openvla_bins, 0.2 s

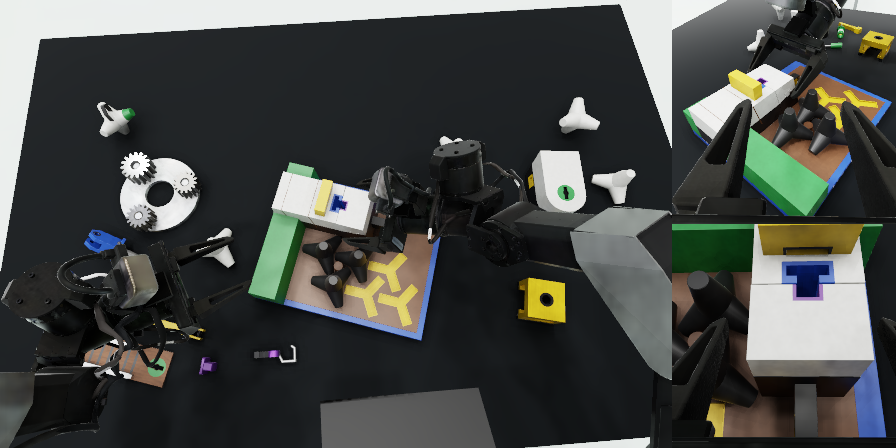R 33 -19 646, -83 -5 55, 25 -92 30, 89. L -129 50 507, 89 -39 22, 44 87 -25, 53. Camera 677, 0 -30 -95

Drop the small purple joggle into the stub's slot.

140 133 112 127 127 126 242 128 128 128 128 128 128 145
